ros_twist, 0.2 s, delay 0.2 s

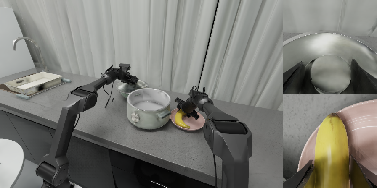R 527 -113 34, 50 27 -82, -28 -85 -45, 40. L 636 256 132, 84 -4 -54, -5 -100 1, 60. Camera -156 -119 517, 81 31 -49, 36 -93 0

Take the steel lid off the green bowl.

right_twist: {linear: {x: 0.001, y: -0.007, z: 0.013}, angular: {x: 0.02, y: 0.00, z: 0.00}}
right_gripper: {position: 0.025}
left_twist: {linear: {x: -0.004, y: 0.003, z: 0.022}, angular: {x: 0.00, y: -0.01, z: 0.00}}
left_gripper: {position: 0.038}
